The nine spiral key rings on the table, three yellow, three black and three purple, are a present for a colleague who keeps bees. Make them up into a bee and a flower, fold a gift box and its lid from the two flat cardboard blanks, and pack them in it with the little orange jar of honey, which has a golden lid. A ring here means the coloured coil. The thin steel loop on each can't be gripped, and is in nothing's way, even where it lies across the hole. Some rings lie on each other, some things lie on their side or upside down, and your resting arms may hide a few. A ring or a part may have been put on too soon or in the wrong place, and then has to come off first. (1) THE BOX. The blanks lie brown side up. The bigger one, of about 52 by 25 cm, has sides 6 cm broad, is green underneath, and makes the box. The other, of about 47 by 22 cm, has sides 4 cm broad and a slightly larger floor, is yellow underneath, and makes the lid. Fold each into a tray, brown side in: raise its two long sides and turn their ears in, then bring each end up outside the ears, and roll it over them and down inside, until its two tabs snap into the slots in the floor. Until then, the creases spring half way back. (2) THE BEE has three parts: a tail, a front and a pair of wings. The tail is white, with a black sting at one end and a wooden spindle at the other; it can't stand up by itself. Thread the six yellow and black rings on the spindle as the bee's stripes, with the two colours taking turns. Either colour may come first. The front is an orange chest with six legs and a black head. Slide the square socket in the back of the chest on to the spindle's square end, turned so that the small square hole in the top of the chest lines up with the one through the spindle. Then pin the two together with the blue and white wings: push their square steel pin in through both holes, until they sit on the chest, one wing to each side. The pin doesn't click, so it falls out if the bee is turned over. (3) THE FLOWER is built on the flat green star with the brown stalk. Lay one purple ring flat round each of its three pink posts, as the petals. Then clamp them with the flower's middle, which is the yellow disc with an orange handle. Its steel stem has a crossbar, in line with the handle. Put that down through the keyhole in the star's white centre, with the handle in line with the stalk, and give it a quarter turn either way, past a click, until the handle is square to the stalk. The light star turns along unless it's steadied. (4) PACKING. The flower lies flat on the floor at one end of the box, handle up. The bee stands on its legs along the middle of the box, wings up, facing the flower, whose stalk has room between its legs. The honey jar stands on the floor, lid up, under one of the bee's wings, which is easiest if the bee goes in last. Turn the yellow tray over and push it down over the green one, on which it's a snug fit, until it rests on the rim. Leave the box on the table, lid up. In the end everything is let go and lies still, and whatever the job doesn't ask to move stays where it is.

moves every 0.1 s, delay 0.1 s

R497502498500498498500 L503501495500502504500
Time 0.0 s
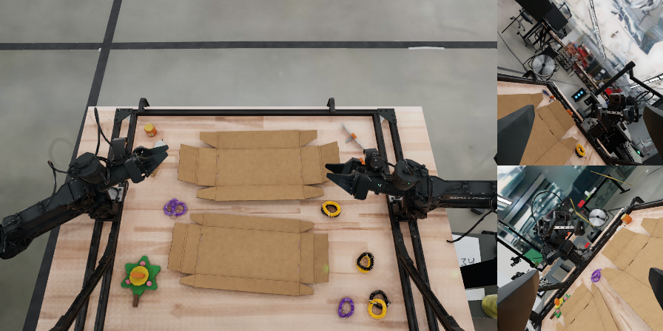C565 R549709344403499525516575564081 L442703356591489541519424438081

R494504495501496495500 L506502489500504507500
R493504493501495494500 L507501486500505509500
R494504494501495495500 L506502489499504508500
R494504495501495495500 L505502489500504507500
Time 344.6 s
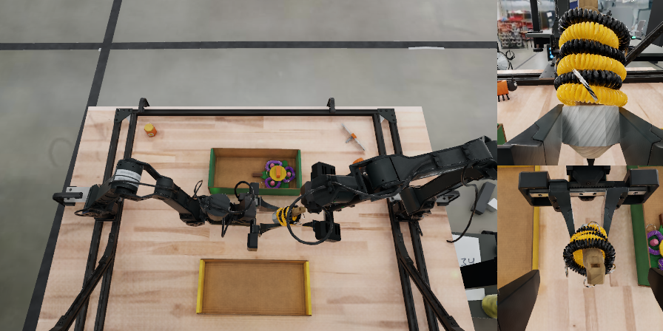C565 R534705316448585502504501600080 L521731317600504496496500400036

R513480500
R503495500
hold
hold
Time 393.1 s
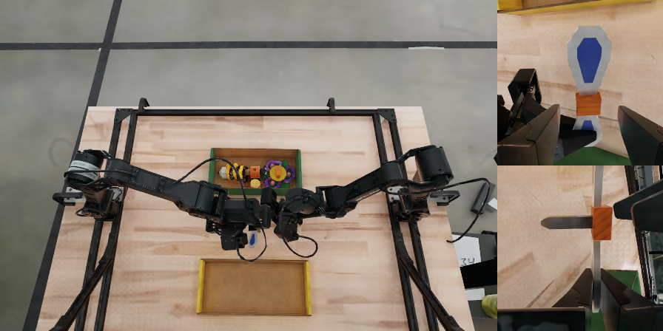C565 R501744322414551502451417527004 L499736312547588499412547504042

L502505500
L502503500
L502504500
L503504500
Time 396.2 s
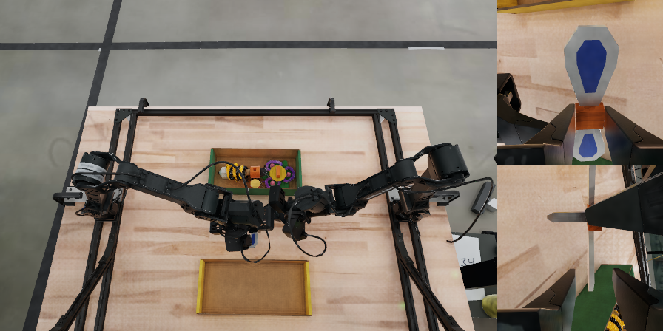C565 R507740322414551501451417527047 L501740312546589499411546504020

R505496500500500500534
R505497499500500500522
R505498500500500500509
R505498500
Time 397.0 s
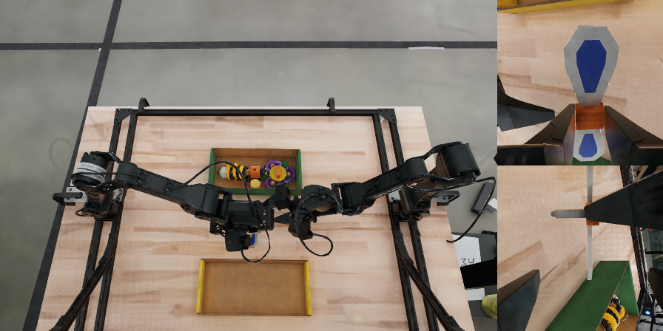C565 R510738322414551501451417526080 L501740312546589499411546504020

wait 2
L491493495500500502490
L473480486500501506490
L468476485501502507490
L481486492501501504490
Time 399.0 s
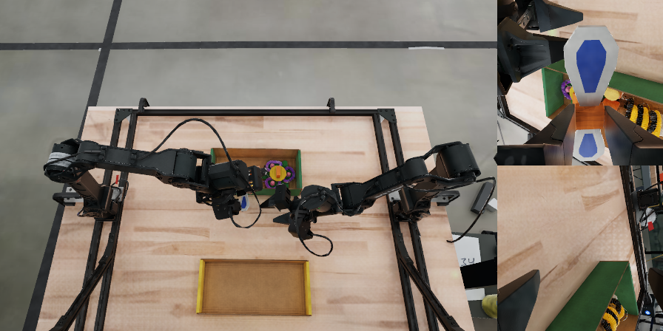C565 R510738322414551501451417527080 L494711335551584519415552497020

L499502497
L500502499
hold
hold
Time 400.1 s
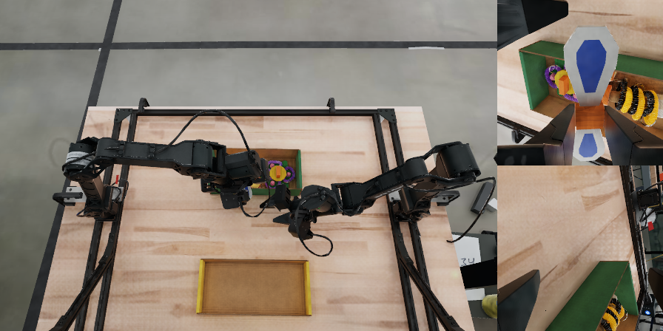C565 R510738322414551501451417527080 L496723346529593523405530499020

L498543544502501524490
L496529529501501516490
L498512512500500507490
L500502501
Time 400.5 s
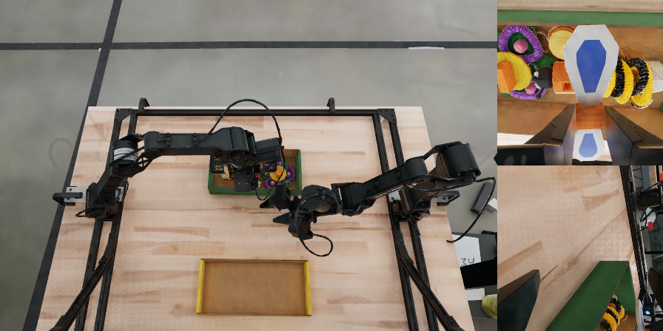C565 R510738322414551501451417527080 L495736358506597525400506501020

hold
hold
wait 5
R510500491493504500500
R520499480486507501500
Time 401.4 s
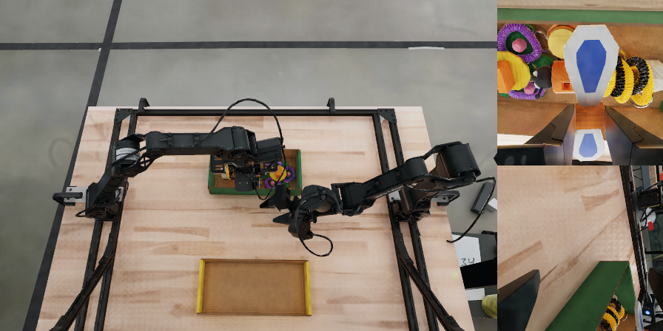C565 R511738321414550501452417529080 L495735358506597525400506501020

R526500474482508501500
R526500474482509502500
R526500473482509502500
R525502472482508502500
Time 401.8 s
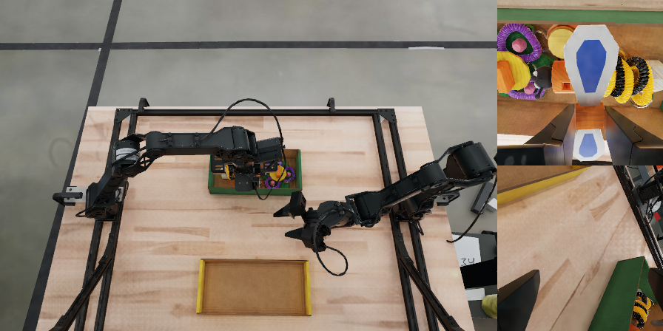C565 R521737311413549500459427554080 L495735358506597525400506501020

R516502483489505501500
R516502483489506501500
R520502478487507501500
R516503482489506501500
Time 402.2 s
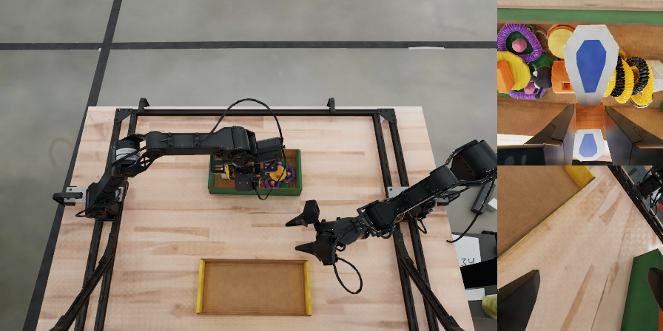C565 R529738302412547499466437570080 L495735358506597525400506501020

R515504483489506501500
R518506478486507501500
R515505482489505501500
R513506482489506501500
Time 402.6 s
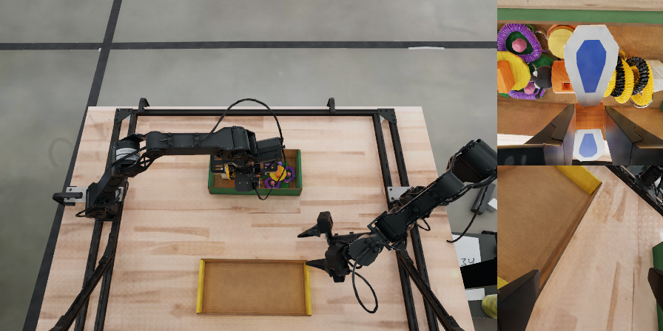C565 R535739295411546499474450582080 L495735358506597525400506501020

R516508477486507501500
R518510471482508502500
R516511473482509502500
R513514474483509502500
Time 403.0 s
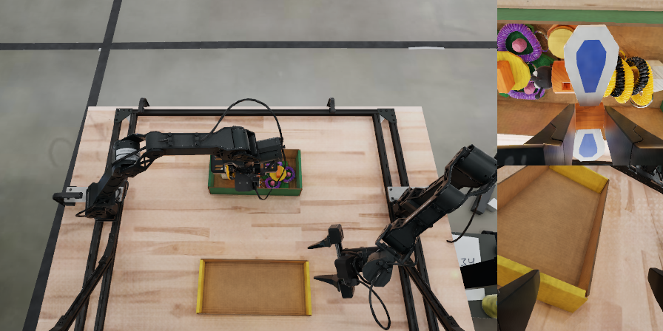C565 R541743285410543499483466593080 L495735358506597525400506501020

R510514476483508501500
R506510485489505501500
R503508488491504501500
R501510489492504501500
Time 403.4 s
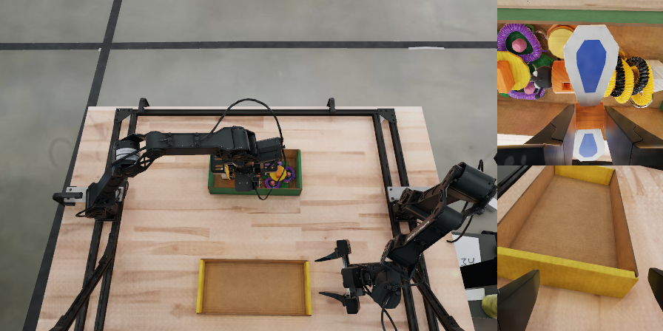C565 R544747278409542500492482598080 L495735358506597525400506501020

R501509489491505501500
R501507491493504500500
R500506494494503500500
R499506496496502500500
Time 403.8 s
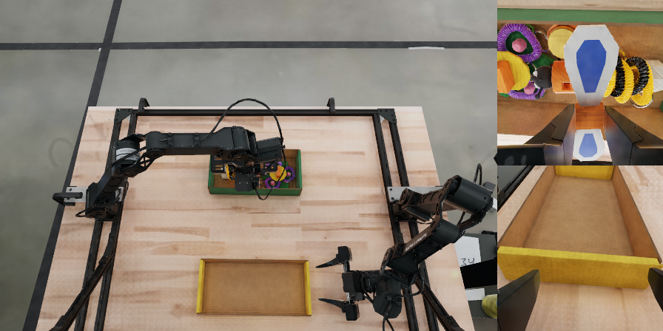C565 R545750274409542501498493600080 L495735358506597525400506501020

R499505497496502501500
R500505496497502501500
R500504496496502501500
R499504496497501500500
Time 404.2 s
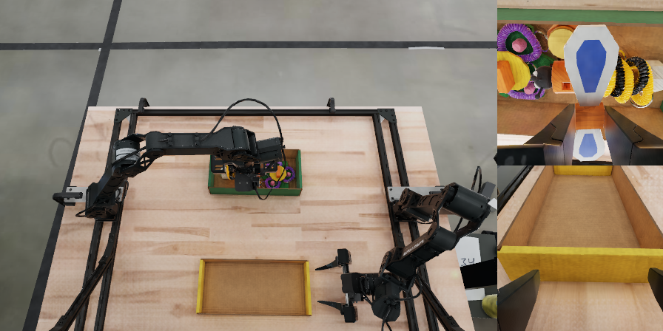C565 R544752273409540501500498600080 L495735358506597525400506501020

R499503497497501500500
R499502498
hold
hold
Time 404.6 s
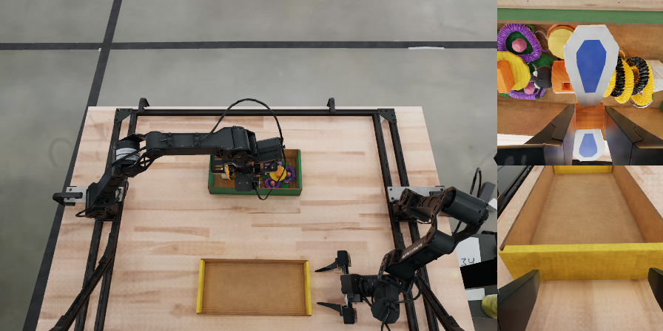C565 R544753272409540501501501600080 L495735358506597525400506501020

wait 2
L506501503
L510502505
L512502506
L511502505
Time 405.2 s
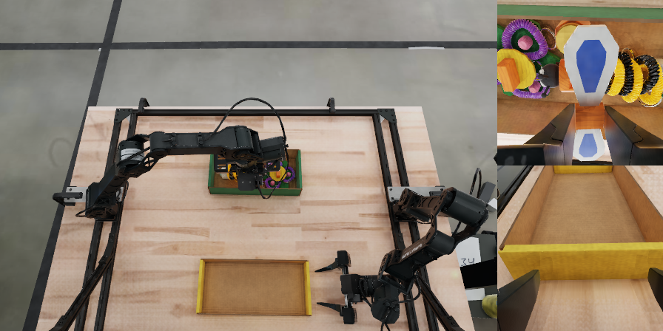C565 R544753272409541501501501600080 L498736360506597525400507500020

L510502504
L506504503
L503506500
L500508500
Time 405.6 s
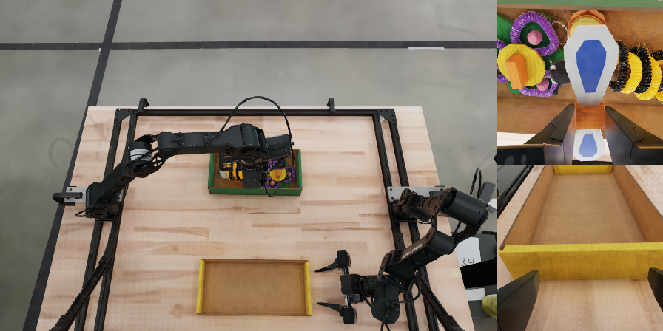C565 R544753272409540501501501600080 L501738361506597525400506500020

L500508500
L500505500
L501504500
L501505500
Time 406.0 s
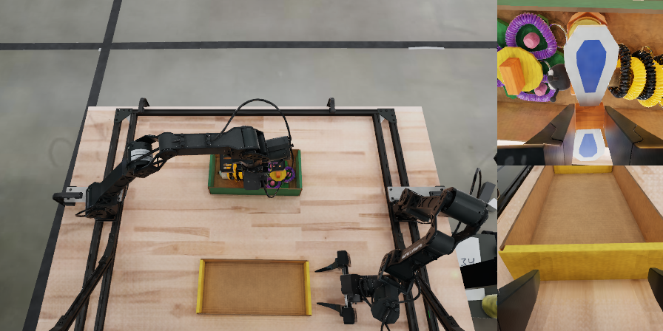C565 R544753272409540501502501600080 L501740361506597525400506500020

L500506499
L500506499
L501505499
L501505500
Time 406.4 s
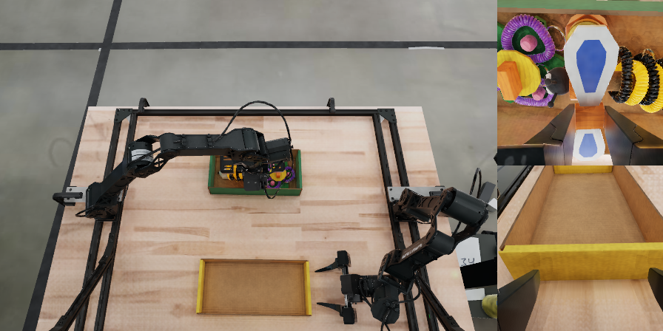C565 R544753272409540501502501600080 L501742361506597525400506500020

L500506500
L500506500
L501503500
L501503500
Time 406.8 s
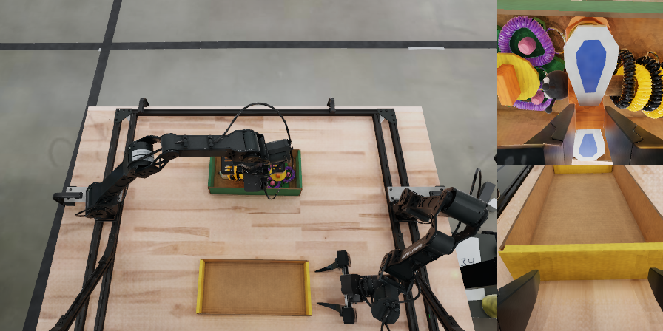C565 R544753272409540501502501600080 L501744361506597525400506500020

L500504500
L500506500
L500506500
L500504500
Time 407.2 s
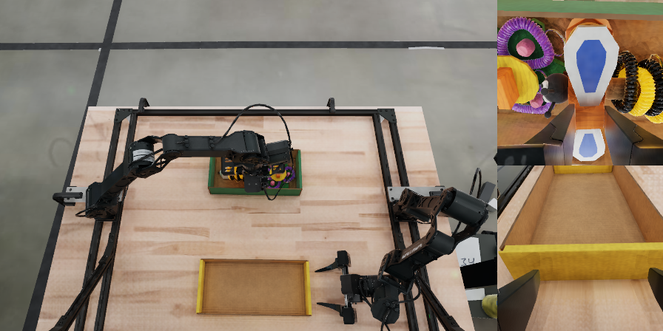C565 R544753272409540501502501600080 L501746361506597525400506500020

L500502500
hold
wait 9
L500500500500501500514
L500500500500501500507
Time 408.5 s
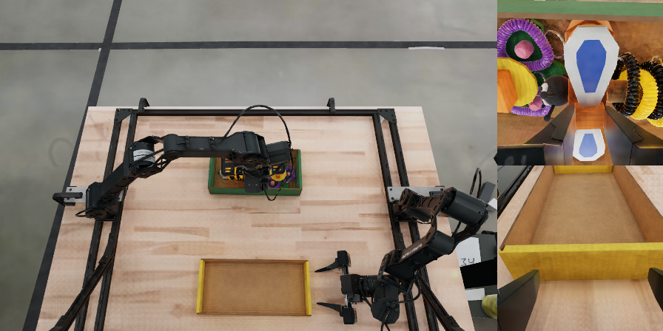C565 R544753272409540501502501600080 L501746361506597525400506500020

L500501500500500500506
hold
hold
hold
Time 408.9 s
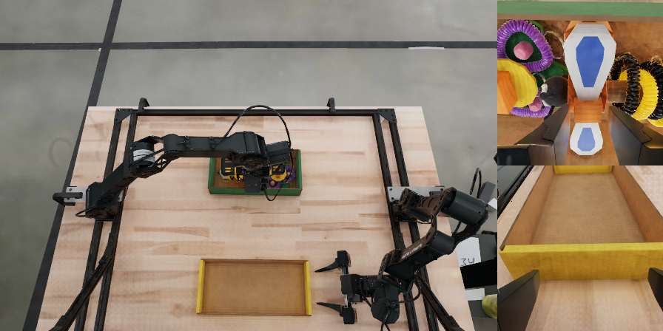C565 R544753272409540501502501600080 L501746361506597525400506501027

L499494498
L499489497
L499485496
L498486496
L498486496500500500540
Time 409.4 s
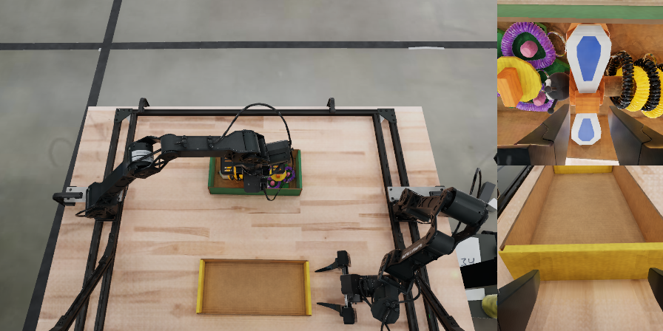C565 R544753272409540501502501600080 L501741360506597525400506501027

L499486496500500500540
L499486496500500500540
L499490497500500500522
L500496499500500500510
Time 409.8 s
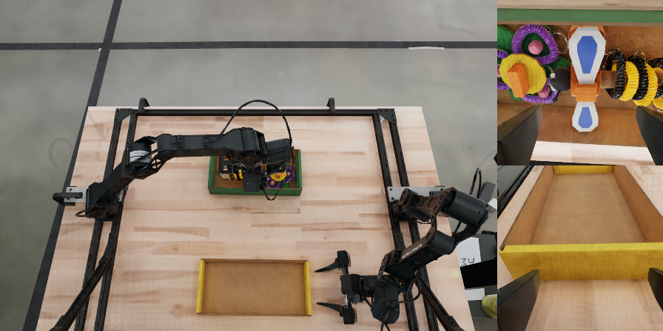C565 R544753272409540501502501600080 L501736358506597524400506501077

hold
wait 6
L500500499
L501500496501499498500
L502501491501497497500
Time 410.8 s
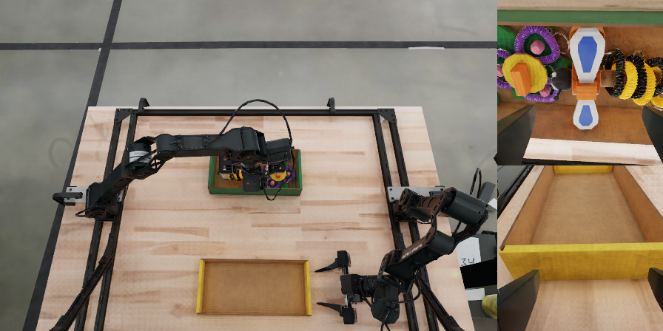C565 R544753272409540501502501600080 L501736358507597525400507501079

L504502486502496496500
L505501482502495494500
L506501479503494493500
L506502474502493491500
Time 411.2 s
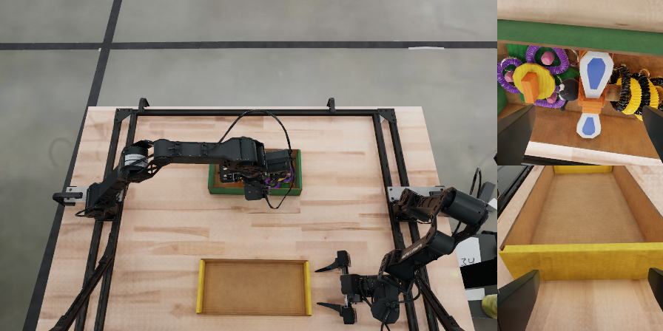C565 R544753272409540501502501600080 L503737351512595528401514495079

L505502471502492490500
L504502467501491488500
L503502464501490487500
L501502461500490485500
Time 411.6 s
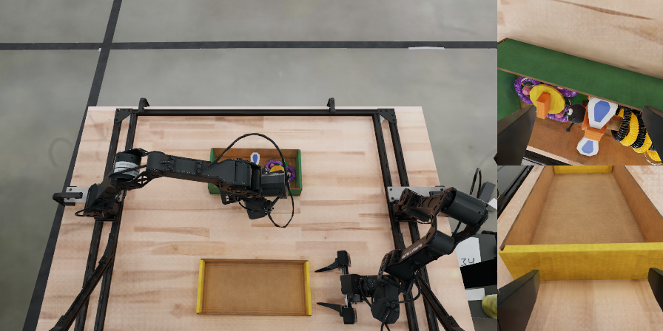C565 R544753272409540501502501600080 L504738338523591533406530483079

L499502459499489484500
L496502457497489483500
L493502456495489482500
L490501455494489481500
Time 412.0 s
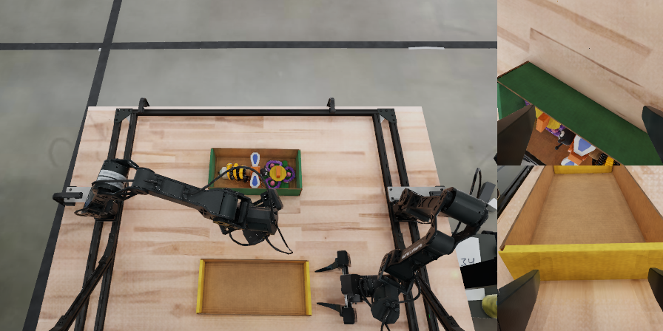C565 R544753272409540501502501600080 L503738321539585535419550469079

L487501456492489481500
L483500455490489480500
L480500457488489480500
L478500459486490480500
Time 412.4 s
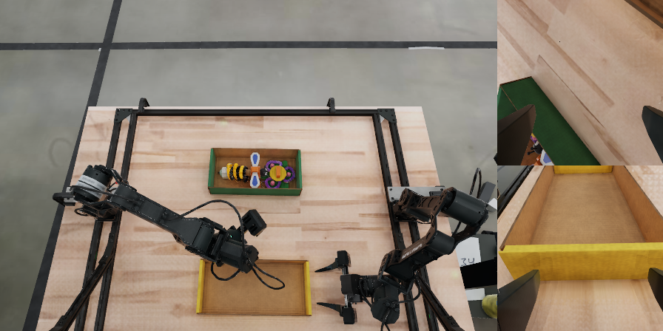C565 R544753272409540501502501600080 L497738303556576533442564450079

L475500461484491480500
L472500464483491481500
L471499467482491482500
L469499470480493484500
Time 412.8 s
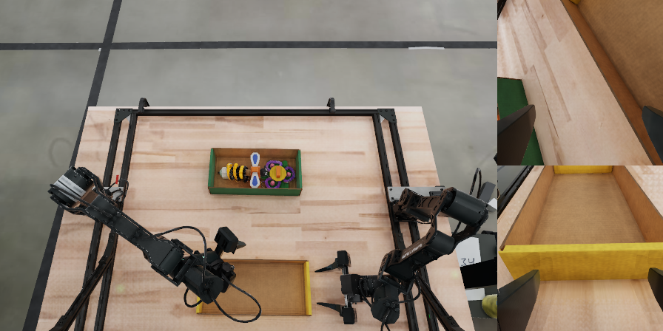C565 R544753272409540501502501600080 L486738289571566525467563430079

L469499474479494484500
L469499477479494485500
L469499480479494487500
L469499484479495489500
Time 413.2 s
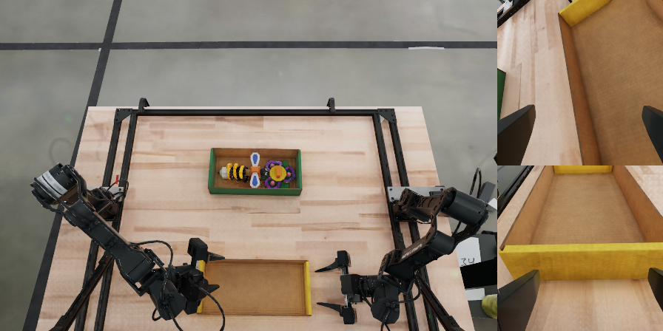C565 R544753272409540501502501600080 L474737279582555514485545412079

L471499488479496490500
L473499490480497491500
L475499492482497493500
L478499494483498494500
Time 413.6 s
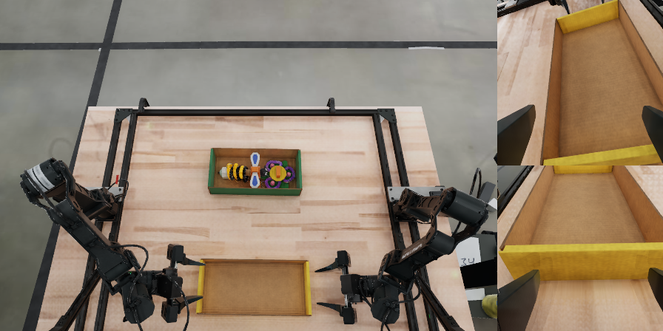C565 R544753272409540501502501600080 L463737275588547505494521402079

L481499496485498495500
L484500498488499496500
L487500498490499497500
L491500500493499498500
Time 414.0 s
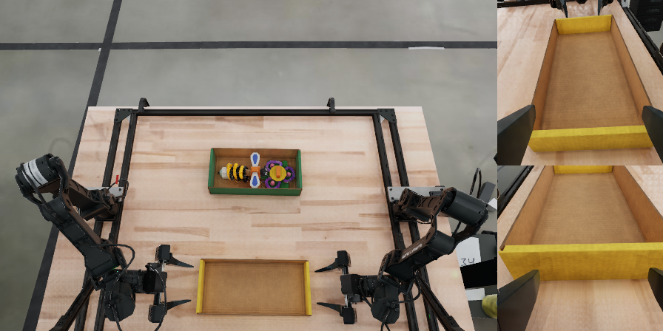C565 R544753272409540501502501600080 L457736273591542498497503400079

L495500500496499499500
L498500500
hold
hold
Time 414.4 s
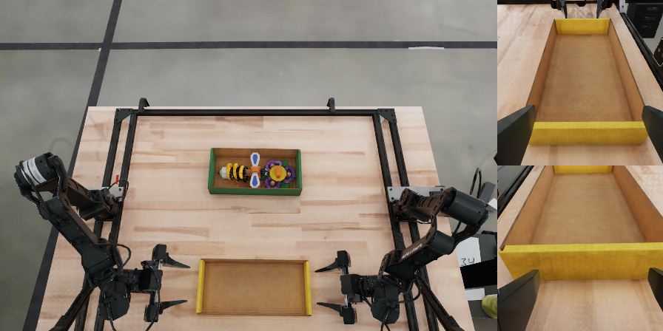C565 R544753272409540501502501600080 L456736273591541498498500400079

hold
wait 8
L500506500
L501518498
L501531498
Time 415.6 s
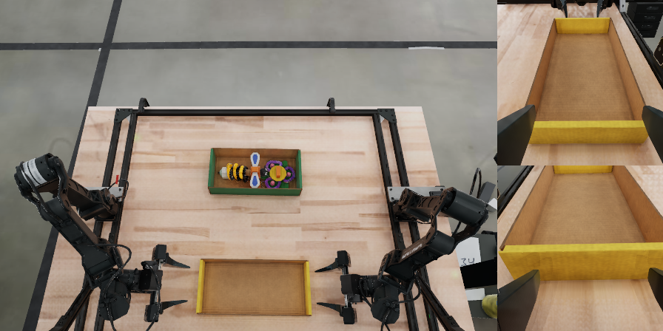C565 R544753272409540501502501600080 L456739273591541498498500400079

L500538500
L499535502
L499524502
L500511501
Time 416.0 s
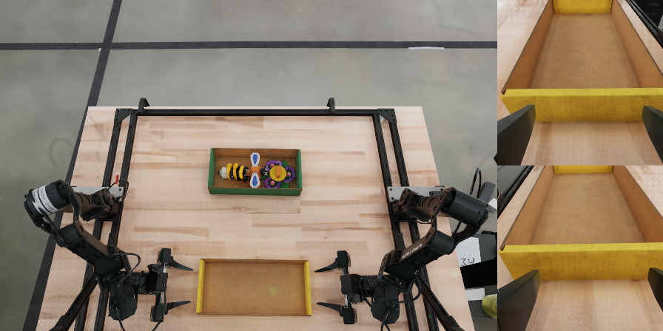C565 R544753272409540501502501600080 L455752273591541498498500400079

L500503500
hold
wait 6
R496504500 L504504500
R492508499 L507509501500501499500
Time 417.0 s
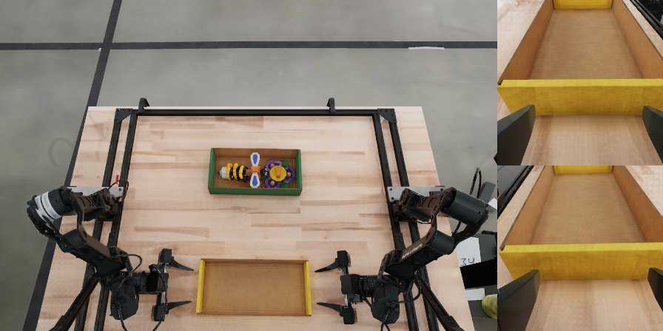C565 R544753272409540501502501600080 L456753273591541498498499400079

R490511499500501501500 L510511500
R494507499 L506508501
R494503500 L506503500
R492500501 L507501500
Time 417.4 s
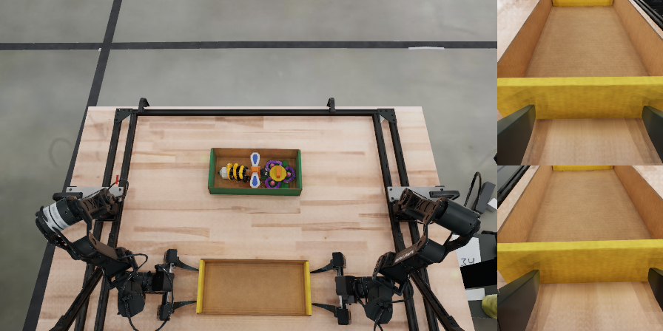C565 R541756272408540502503501600080 L459756273591540497497499400079

R494500500 L506500500
hold
R498493502495500501500 L502493501495500498500
R498488503491500503500 L502487502490500497500
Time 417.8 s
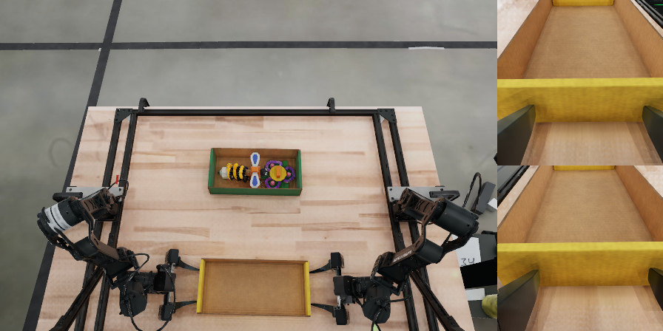C565 R540756272408540501501501600080 L459756274591540496497498400079

R499485504489501503500 L502485504489500497500
R498487503491501503500 L502487503491499497500
R498487503491501503500 L502487503491499498500
R498485503490501504500 L502485503490499497500
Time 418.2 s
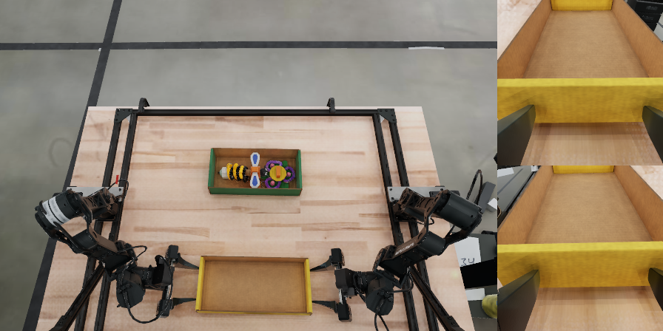C565 R540752273407537496502514599080 L459751275593537492497485401079

R498483504489501504500 L502484504489499497500
R498487503491500503500 L502486502491499497500
R498488503490501503500 L502487503490499497500
R498485504488501504500 L502485504488499497500
